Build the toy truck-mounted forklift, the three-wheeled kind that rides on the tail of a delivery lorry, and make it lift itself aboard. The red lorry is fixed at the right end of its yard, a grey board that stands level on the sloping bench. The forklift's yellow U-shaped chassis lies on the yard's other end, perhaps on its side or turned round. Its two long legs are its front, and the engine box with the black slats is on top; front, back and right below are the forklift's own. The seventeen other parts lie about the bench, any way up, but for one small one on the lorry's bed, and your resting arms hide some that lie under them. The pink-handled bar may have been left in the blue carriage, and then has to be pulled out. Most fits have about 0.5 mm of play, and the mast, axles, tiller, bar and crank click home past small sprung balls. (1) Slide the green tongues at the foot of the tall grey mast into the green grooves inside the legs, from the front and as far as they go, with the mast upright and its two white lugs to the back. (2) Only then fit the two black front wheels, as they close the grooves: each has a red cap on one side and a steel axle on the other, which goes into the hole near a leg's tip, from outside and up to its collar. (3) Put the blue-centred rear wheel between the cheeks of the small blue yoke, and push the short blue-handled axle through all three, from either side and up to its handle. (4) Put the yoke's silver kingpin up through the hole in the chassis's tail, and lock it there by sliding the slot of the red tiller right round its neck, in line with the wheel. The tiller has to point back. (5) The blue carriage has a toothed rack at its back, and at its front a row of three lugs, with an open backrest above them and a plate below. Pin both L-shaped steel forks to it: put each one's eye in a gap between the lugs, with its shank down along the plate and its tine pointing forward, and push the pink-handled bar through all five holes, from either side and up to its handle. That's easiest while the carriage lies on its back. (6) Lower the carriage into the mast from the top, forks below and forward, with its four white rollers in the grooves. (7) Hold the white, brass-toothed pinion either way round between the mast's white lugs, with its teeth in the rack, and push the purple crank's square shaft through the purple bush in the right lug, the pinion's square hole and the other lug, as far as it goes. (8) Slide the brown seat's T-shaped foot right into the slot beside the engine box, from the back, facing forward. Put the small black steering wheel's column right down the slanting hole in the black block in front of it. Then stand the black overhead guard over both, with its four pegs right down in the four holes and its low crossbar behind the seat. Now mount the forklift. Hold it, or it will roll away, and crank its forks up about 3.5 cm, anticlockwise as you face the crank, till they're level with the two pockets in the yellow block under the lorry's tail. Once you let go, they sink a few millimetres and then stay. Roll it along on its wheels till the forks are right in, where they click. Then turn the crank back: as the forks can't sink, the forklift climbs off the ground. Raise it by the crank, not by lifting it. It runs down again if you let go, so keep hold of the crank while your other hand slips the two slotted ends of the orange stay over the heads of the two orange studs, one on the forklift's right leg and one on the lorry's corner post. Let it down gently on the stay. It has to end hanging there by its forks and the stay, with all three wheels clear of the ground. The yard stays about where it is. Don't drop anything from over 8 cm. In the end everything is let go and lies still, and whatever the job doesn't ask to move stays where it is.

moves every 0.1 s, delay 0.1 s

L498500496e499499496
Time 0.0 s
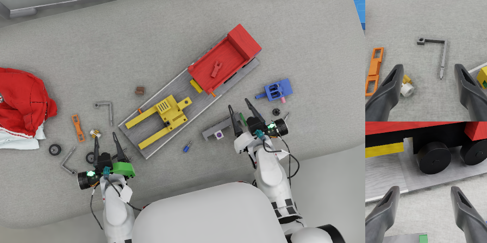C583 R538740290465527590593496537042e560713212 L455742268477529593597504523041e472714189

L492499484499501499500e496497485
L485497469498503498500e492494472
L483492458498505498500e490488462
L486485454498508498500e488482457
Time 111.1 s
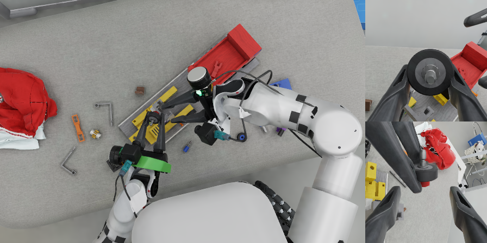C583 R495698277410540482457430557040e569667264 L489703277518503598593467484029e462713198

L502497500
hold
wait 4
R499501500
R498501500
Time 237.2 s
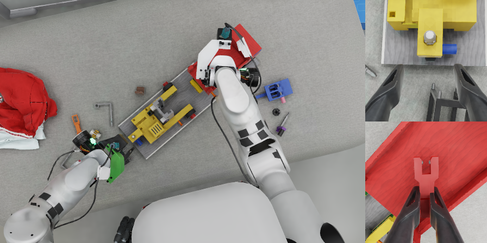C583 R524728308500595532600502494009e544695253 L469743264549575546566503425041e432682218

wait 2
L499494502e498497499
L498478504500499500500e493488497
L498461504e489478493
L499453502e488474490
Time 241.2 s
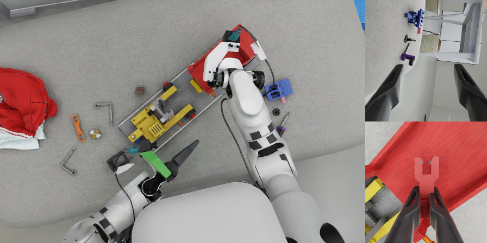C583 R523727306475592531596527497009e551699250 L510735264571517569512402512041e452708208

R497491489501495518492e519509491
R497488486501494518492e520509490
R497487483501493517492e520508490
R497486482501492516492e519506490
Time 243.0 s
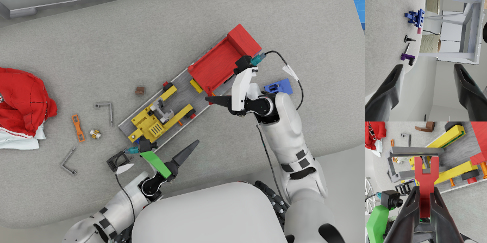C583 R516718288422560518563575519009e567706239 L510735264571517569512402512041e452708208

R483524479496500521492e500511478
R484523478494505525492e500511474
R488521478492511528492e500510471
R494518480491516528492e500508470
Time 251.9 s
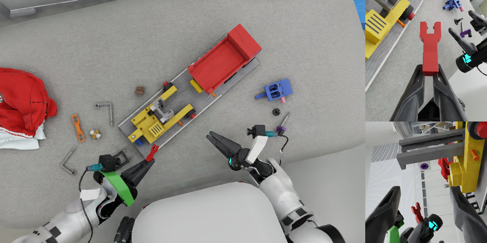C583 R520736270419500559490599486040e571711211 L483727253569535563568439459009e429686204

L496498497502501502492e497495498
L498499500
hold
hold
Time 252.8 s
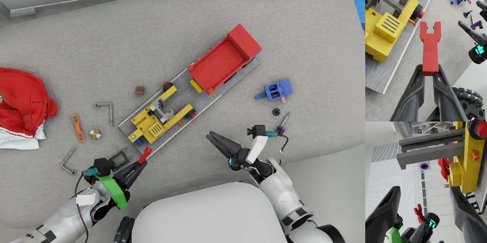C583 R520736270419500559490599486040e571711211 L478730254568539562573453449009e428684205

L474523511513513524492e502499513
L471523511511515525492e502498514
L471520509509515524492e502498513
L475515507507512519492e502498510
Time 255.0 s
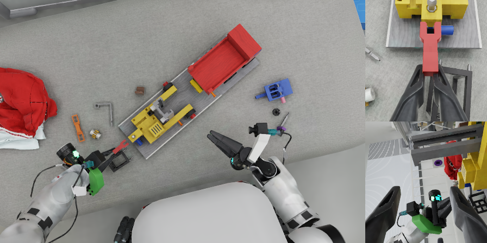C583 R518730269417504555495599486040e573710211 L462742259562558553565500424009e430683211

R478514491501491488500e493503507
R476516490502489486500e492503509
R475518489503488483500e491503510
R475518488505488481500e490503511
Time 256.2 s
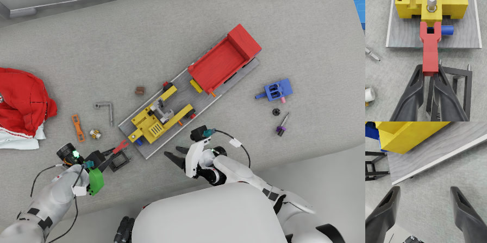C583 R496750261430562535571561536040e561712224 L462742259562558553565500424009e430683211

R490496511524495484500e489498512
R491493511524495486500e490498511
R491490511523495489500e491498509
R491488510521496491500e492498508
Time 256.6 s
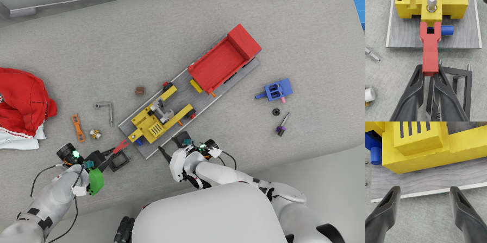C583 R492749266441561553578526557040e557712228 L462742259562558553565500424009e430683211

R492488508518497494500e493498507
R493489506515497496500e495498506
R495492504511498497500e496499504
R497495502507499498500e497499502
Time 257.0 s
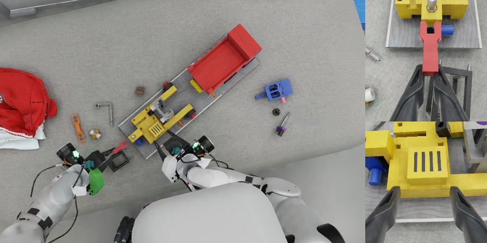C583 R490744269444551566577502564040e555711231 L462742259562558553565500424009e430683211

R498498501e498500501
hold
hold
hold
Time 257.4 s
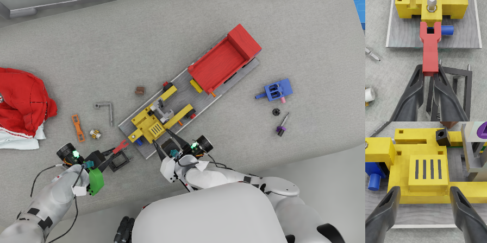C583 R489743270445549567577500564040e554711232 L462742259562558553565500424009e430683211

hold
R499501500
R499502501
R499502502
R499502503
R499502502e496503491
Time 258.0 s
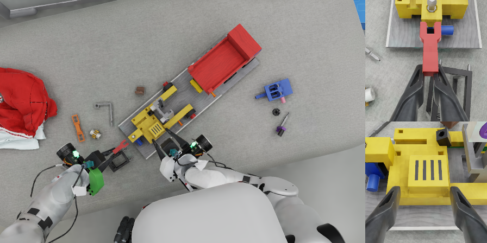C583 R489744270444549567577499564040e553711231 L462742259562558553565500424009e430683211

R499501502e496503490
R500503500
R499503501
R498503502
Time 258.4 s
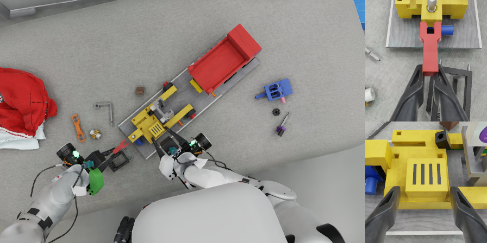C583 R489744271444549567577499564040e552712229 L462742259562558553565500424009e430683211

R498502502
R499501502
R499501502
R498501502
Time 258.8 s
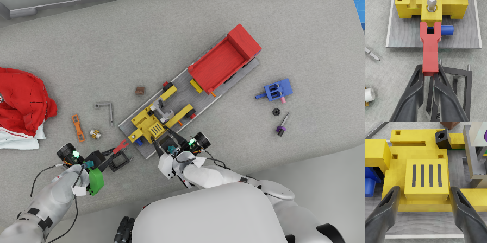C583 R488745272444549567577499564040e551711230 L462742259562558553565500424009e430683211

R498502502
R498502502e495501496
R498502502e495501496
R499503501
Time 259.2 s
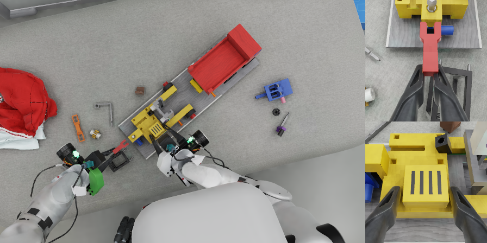C583 R487746273444549567577499564040e550711229 L462742259562558553565500424009e430683211

R499501501
R499501502
R498502502
R498502502
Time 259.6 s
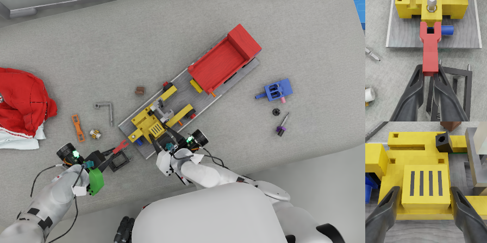C583 R487746274444549567577499564040e549711229 L462742259562558553565500424009e430683211

hold
R499501501
R498501502
R498501502
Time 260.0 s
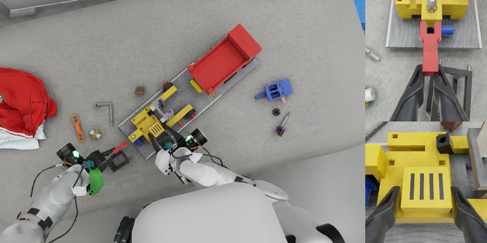C583 R486747274444549567577499564040e547711230 L462742259562558553565500424009e430683211

hold
hold
hold
hold
R500500500499500500460
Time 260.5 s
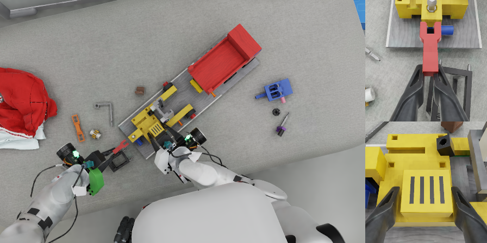C583 R486747275444549567577499564040e547711230 L462742259562558553565500424009e430683211

R500500500500500500460
R500500500500500500471
R500500500500500500471
R500500500500500500471
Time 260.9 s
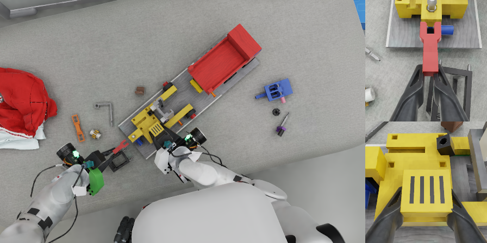C583 R486747275444549567577500564030e547711230 L462742259562558553565500424009e430683211

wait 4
L501501501
L502501501
L502500501
L502500501
L503500502
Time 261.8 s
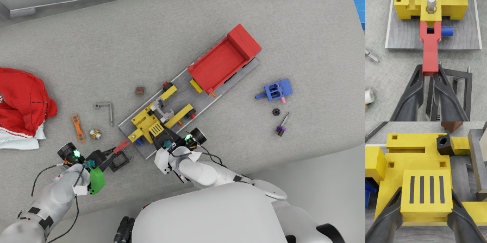C583 R486747275444549567577500564030e547711230 L462742259562558553565500424009e430683212

L503500503
L503500503
L502500503
L501500502
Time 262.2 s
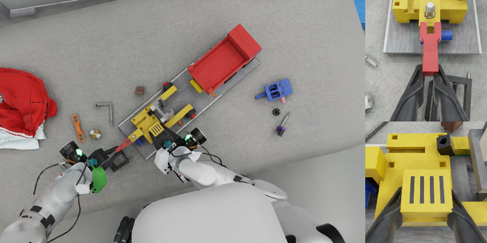C583 R486747275444549567577500564030e547711230 L464742260562558553565500424009e430684212

L501500502
L502501502
L502501502
L501501502
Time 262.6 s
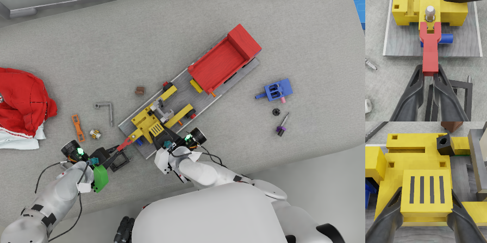C583 R486747275444549567577500564030e547711230 L464742261562558553565500424009e431684213

L501501502
L502501502
hold
hold
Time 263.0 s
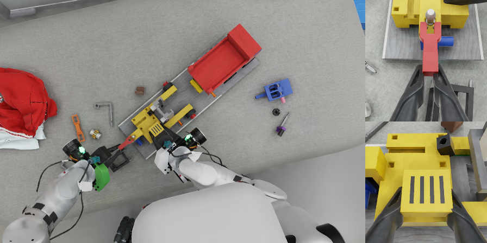C583 R486747275444549567577500564030e547711230 L465743261562557553565500424009e431684214

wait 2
L500501500502500499492
L501502501503500498492
L503502502503501497492
L504502503503501497492
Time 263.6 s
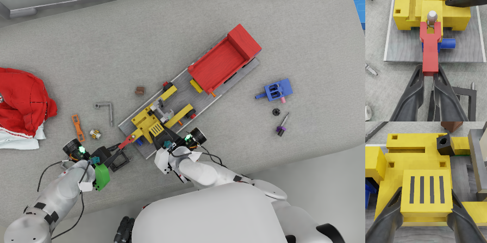C583 R486747275445549567577500564030e547711230 L465743262563555555565501424009e432685214

L504501502502500498492
L502501501502500497492
L503501502503500496492
L503501501503500497492
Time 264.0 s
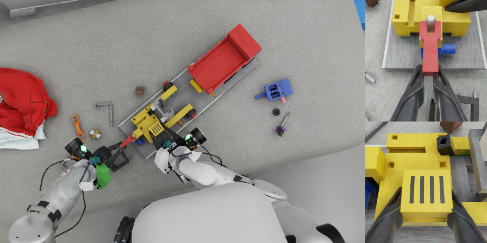C583 R486747275445549567577500564030e547711230 L466743263565551556565500424009e433687214

L502501501503500498492
L501500501
L502500501
L502500501
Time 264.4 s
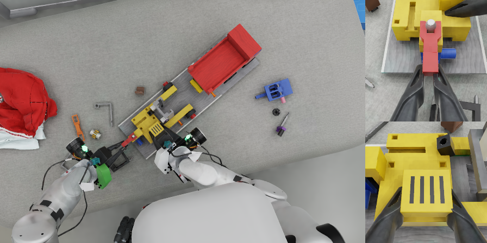C583 R486747275444549567577500564030e547711230 L467744263566548558565501424009e434688215

L502500501
L502500501
L502500502
L503500502
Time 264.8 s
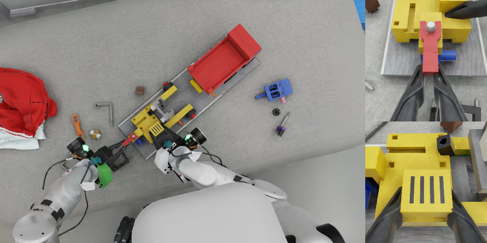C583 R486747275445549567577500564030e547711230 L468744264566547558565501424009e434688215

L503500502
L503500502
L500500500
R499500498
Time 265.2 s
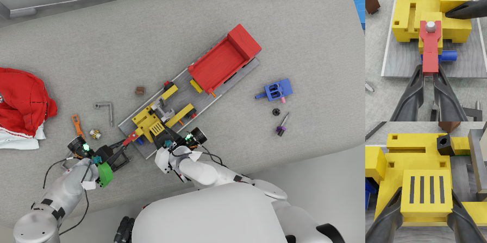C583 R486747275445549567577499564030e547711230 L468744264566547558565501424009e434688215

R499500498
R499500498
R499500498
R499500498 L500499500500500500534
R499500498 L500499500500500500534
L498496499501500500524
L496494498501500500506
L493489495
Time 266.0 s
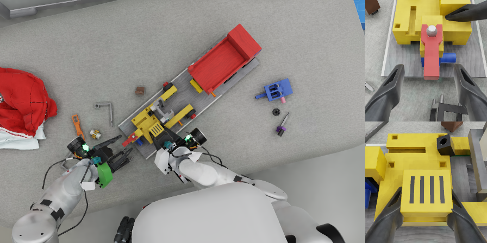C583 R486747274444549567577500564030e547711230 L468743264566547558565501424041e433688215

L491485492
L494491495
L499498499
L501500499
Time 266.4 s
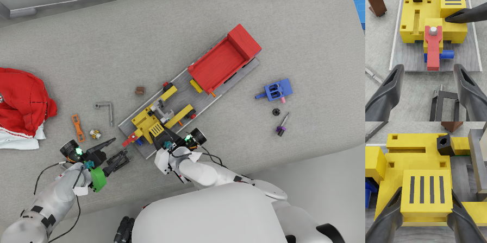C583 R486747274444549567577500564030e547711230 L465739262566547558565502424041e431684212

hold
hold
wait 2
R500500501500500500514
R500500501500500500511
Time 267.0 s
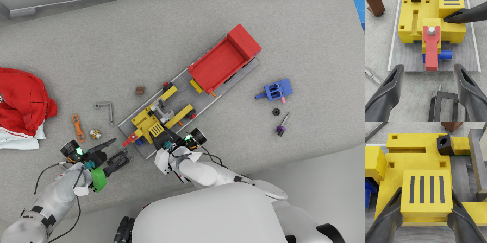C583 R486747274444549567577500564031e547711230 L465739262566547558565501424041e431684212

R500500500500500500509
hold
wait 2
R502497499
R503494497
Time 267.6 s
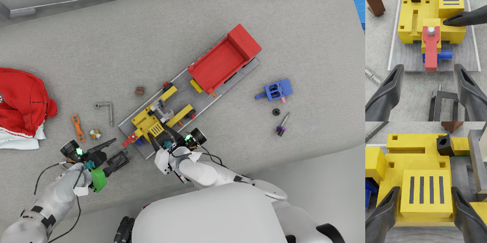C583 R486746274444549567577500564040e548711229 L465739262566547558565501424041e431684212

R506490493
R507486491
R505492494
R502498498
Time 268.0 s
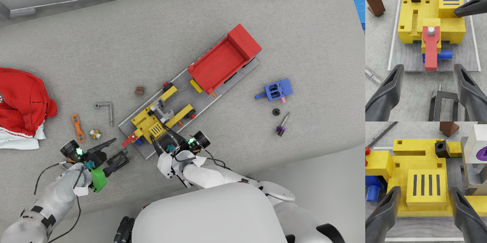C583 R488742272444549567577500564040e552712229 L465739262566547558565501424041e431684212

hold
hold
hold
R502498499e503500500
R506493498e508500501
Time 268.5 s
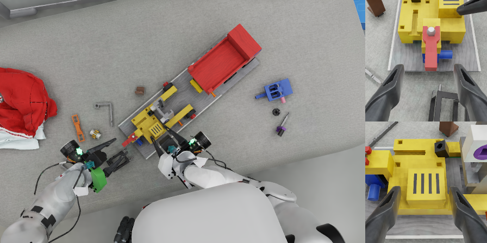C583 R488742272444549567577500564040e553712229 L465739262566547558565501424041e431684212

R507492498e510500501
R503496499e505500500
hold
hold
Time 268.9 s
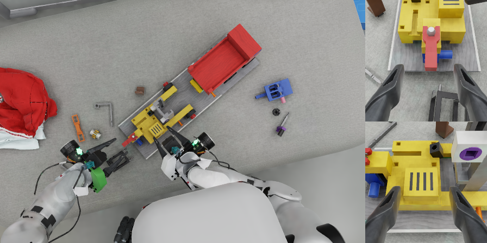C583 R490739271444549567577499564040e555712229 L465739262566547558565501424041e431684212

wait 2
R504501502499501499500e503500501
R516504507495503497500e510499503
R532506512491505494500e521497507
R544505515489505491500e529494509
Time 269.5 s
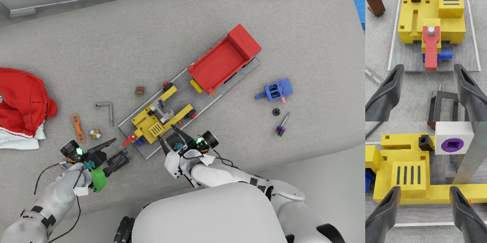C583 R495741273448555565579501562040e558711230 L465739262566547558565501424041e431684212

R552501516487506490500e534490510
R556495513486506489500e538486511
R556489509487504488500e538482510
R552485504488502489500e536479509
